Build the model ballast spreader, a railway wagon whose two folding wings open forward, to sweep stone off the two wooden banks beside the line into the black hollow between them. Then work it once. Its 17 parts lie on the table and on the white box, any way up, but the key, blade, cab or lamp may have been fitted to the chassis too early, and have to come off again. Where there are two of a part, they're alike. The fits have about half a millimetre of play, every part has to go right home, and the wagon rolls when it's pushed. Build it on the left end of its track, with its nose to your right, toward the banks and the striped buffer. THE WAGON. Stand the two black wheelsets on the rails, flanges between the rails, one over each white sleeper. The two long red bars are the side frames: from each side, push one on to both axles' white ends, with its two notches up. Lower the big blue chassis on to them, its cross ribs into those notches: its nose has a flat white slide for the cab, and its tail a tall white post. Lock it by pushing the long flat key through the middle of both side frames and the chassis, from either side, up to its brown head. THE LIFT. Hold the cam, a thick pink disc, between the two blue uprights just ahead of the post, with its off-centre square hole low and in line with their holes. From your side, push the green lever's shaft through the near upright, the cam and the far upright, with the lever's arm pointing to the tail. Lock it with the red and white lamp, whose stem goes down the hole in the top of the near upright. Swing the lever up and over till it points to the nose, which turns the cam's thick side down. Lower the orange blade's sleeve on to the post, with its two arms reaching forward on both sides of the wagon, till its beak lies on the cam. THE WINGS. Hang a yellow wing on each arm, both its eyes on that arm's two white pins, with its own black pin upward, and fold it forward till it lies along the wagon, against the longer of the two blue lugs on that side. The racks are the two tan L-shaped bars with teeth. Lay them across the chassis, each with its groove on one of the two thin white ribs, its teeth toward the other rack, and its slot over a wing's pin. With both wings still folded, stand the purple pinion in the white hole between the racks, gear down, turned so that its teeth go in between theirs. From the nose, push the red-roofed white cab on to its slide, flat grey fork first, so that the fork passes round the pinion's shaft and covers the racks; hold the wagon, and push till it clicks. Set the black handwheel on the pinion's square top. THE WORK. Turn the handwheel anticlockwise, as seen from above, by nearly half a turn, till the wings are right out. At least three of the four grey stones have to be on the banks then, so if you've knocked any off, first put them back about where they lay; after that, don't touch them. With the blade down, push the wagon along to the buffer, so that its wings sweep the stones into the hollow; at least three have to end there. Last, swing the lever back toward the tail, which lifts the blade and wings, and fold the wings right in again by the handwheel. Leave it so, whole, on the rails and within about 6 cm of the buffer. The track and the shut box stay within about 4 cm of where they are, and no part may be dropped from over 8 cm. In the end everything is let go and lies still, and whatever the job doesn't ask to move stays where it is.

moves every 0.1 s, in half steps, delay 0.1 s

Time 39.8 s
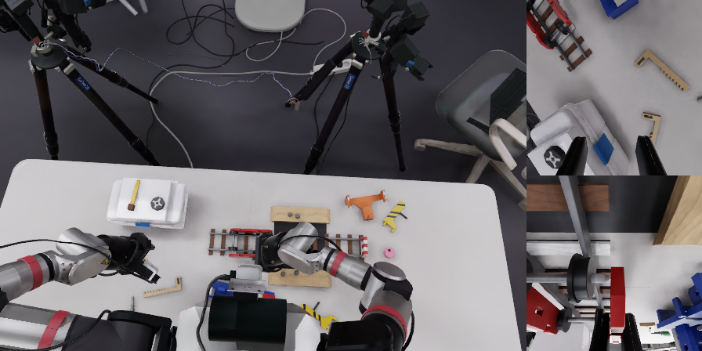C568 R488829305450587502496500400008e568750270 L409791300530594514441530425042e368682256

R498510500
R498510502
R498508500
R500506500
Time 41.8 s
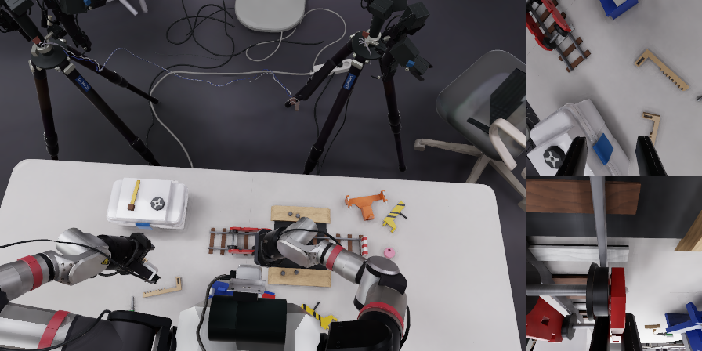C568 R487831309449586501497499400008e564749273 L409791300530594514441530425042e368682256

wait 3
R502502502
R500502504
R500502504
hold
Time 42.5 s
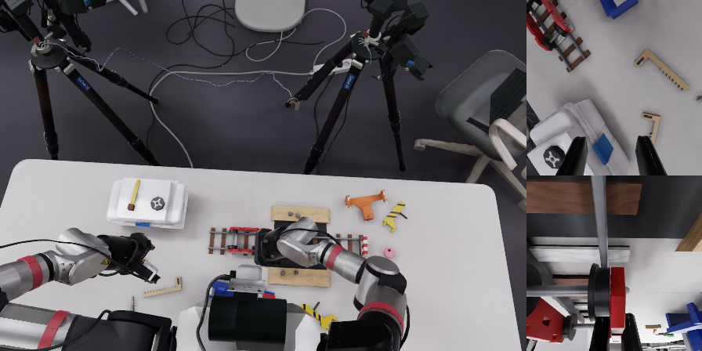C568 R487832309449586501497499400008e564749273 L409791300530594514441530425042e368682256

hold
hold
R502500502500502500517 L496520468510520500500
R502500502500502500517 L493538436520542499500
R508488502500500500513 L536544414532566500493
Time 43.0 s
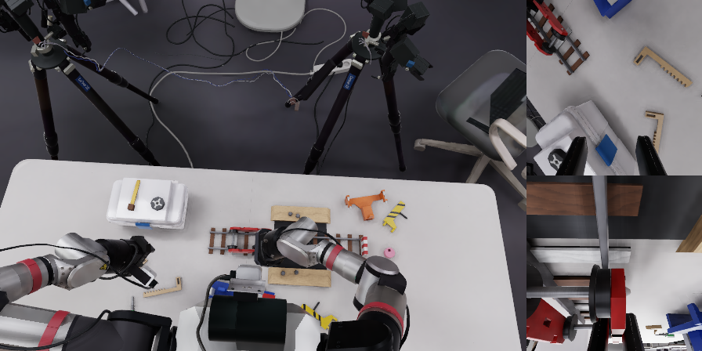C568 R487832310449586501496499400016e565749273 L409793297532593517433534434042e368682255

R512474501 L578538418546586502493
R522458501 L616534418564608501488e478594411
R526448499 L632534413578624502491e484614383
R554454503502500498500 L640532413590628508490e497628358
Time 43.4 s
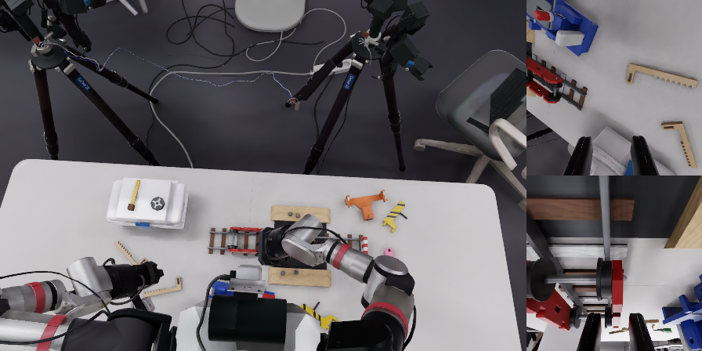C568 R491826310449586501496499400023e570746273 L418800284539590522412543480031e366690248

R578462504502500496500 L638528417597624511494e515626355
R604460507502502490500 L640530421595610515500e540630348
R614454506503502488500 L636536425585590516500e563622359
R620452502503504484500 L616550462561560513500e570618408
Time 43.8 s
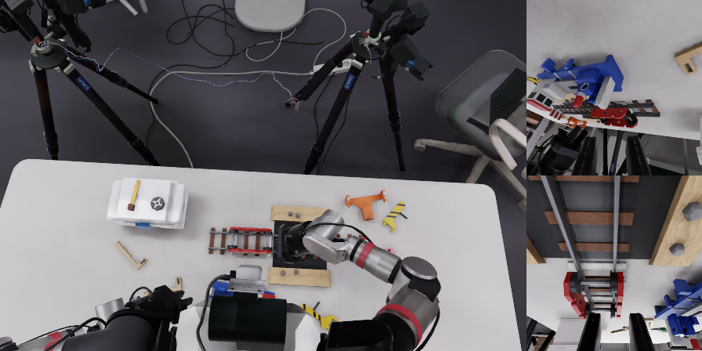C568 R509817311454589502496500400023e584738271 L441806270554577534427522565024e369712226

R620452494503502484500 L606564493543542510500e570618452
R615450482503502484500 L561538509518516503500
R617450472503502482500 L516510507
R612450462503502484500
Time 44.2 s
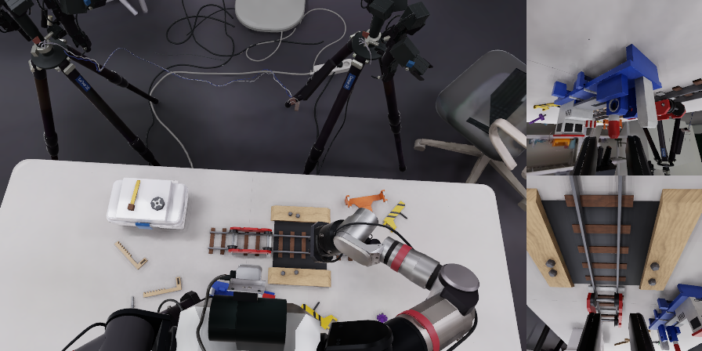C568 R535807309466594505494504400023e599723264 L457815267559571539444500583024e379729215

R612450456503502486500
R596456457502502490500
R582460462502502492500
R543478480
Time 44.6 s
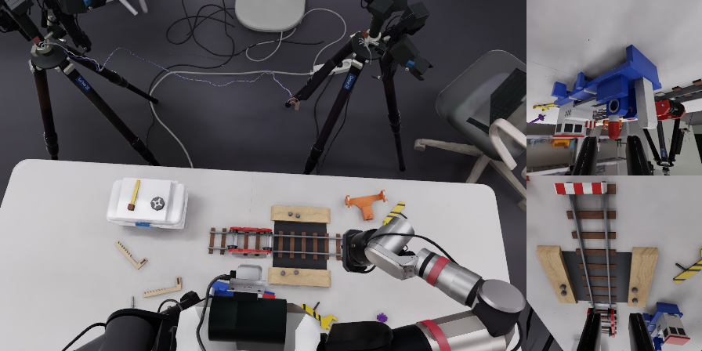C568 R557798301475597508493506400023e609706255 L457815268558571539444500583024e379729215

R510494494 Le505502490
R494498498 Le505500490
R494498498
R496498500
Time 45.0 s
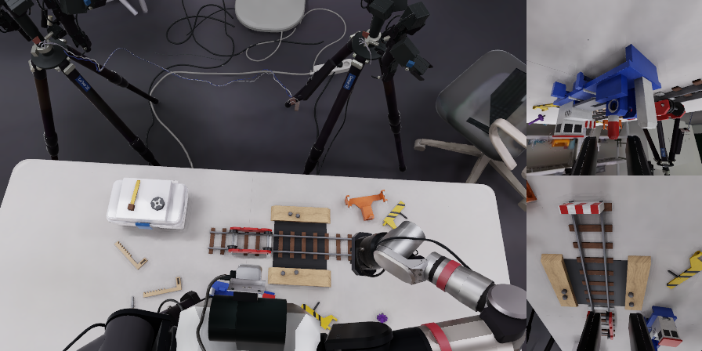C568 R561796299477597508493506400023e610701252 L457815268558571539444500583024e380729214

R496498500
hold
hold
hold
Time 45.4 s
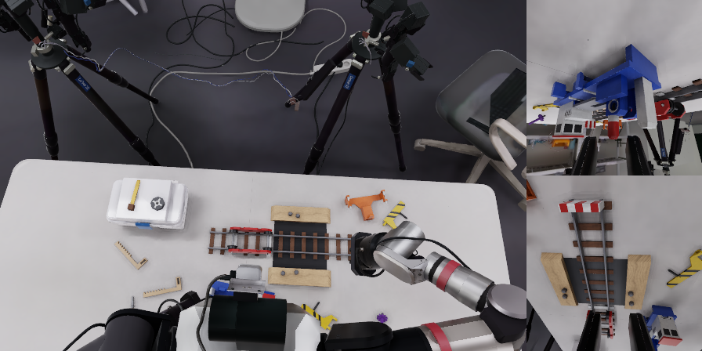C568 R561796299476597508493506400023e610700252 L457815268558571539444500583024e380729214

hold
L510512507
L521524515
L523522517
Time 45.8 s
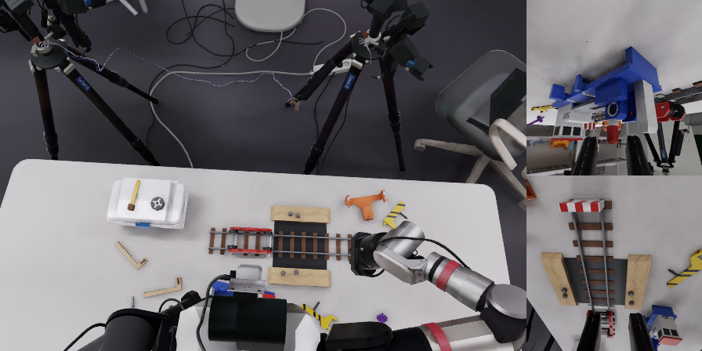C568 R561796299476597508493506400023e610700252 L458817269558571539444500583024e381731214

L517518511
L510510507e517516489
L506506504e515510485
L502502502500498500477
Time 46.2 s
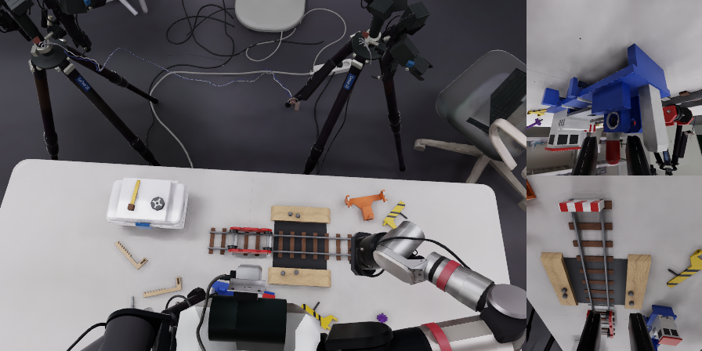C568 R561796299476597508493506400023e610700252 L461820271558571539445500583024e384736214

L500500500502500500477
L500500500502500500489
L500500500500500500489
L502500500500500500489
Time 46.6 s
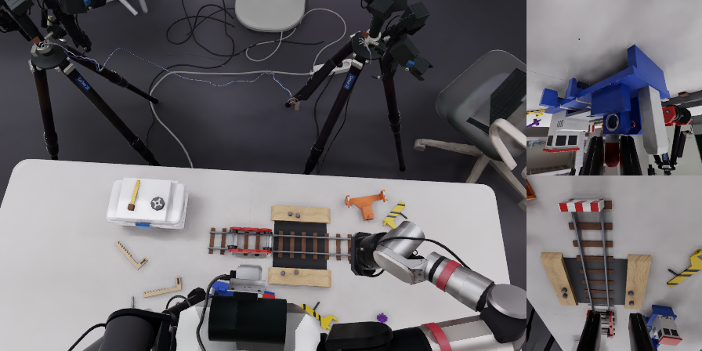C568 R561796299476597508493506400023e610700252 L461820271558571540444499583012e385736213

L500500500
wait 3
L500494500
L500488500
L500482500
L500478500
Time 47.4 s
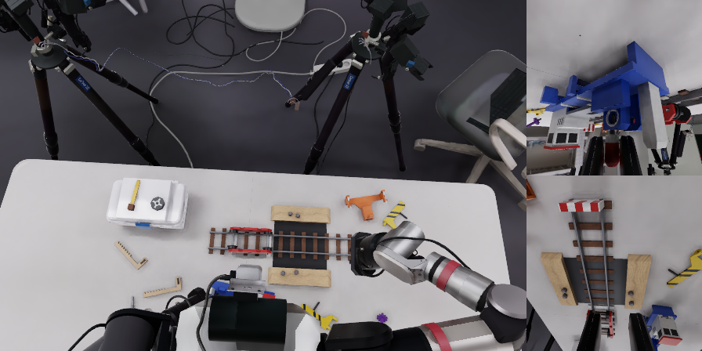C568 R561796299476597508493506400023e610700252 L461819271558571540444499583012e385735213

L500476500
L498476500
L498486500
L498496500e505498490
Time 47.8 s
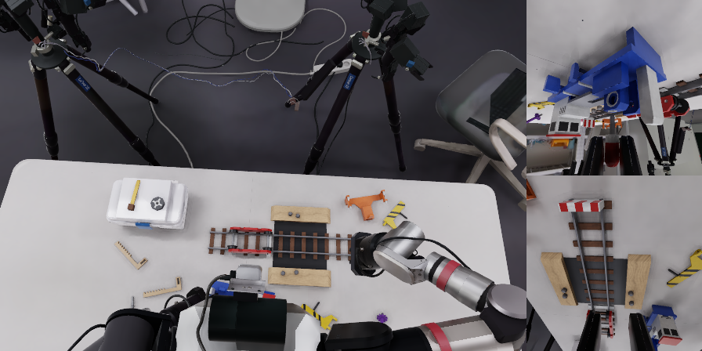C568 R561796299476597508493506400023e610700252 L461814271558571540444499583012e384733211

Le505500490
hold
hold
hold
